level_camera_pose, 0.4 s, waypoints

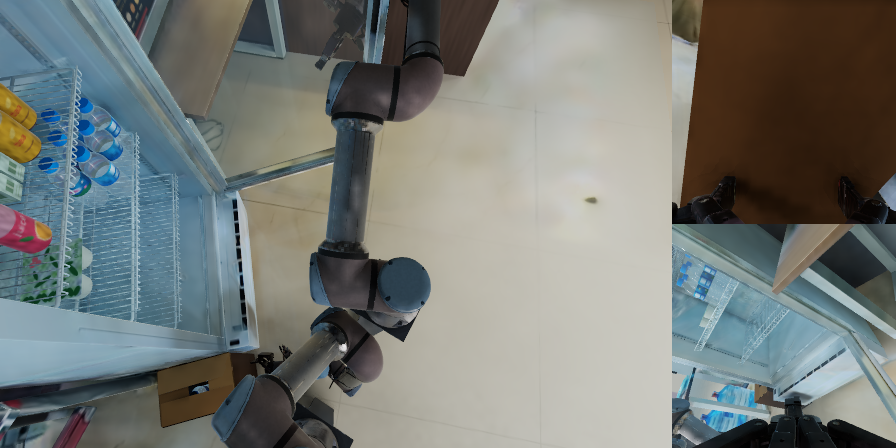R -46 835 812, -58 45 -67, -3 82 58, 0. L -327 1558 -59, -89 45 -8, -24 -30 92, 88. Camera 1630, 0 94 35, 100 0 0
R488709453442545433497582558000 L418889235411545492476470592088

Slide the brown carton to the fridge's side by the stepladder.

R488709453442545432497582558000 L412888233412546489477479595088
